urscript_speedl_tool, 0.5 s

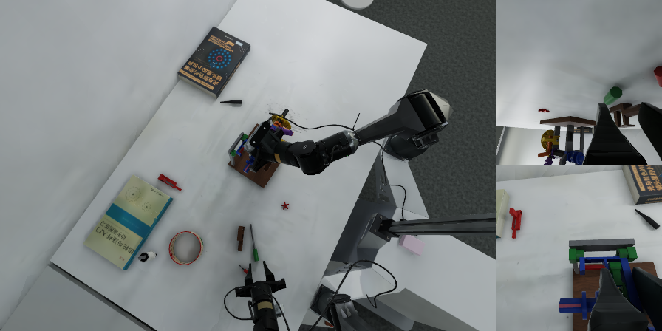R 8 714 252, -59 71 39, 57 2 82, 26. L 29 835 -105, -8 75 66, -98 5 -17, 37. Camera 876, 0 97 26, 100 0 0

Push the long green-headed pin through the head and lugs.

speedl(in_tool([0.000, 0.000, 0.000, 0.00, 0.00, 0.00]), a=5) # right
rq_move(216) # right
speedl(in_tool([-0.002, 0.000, 0.035, 0.00, 0.00, 0.00]), a=5) # left
rq_move(155) # left
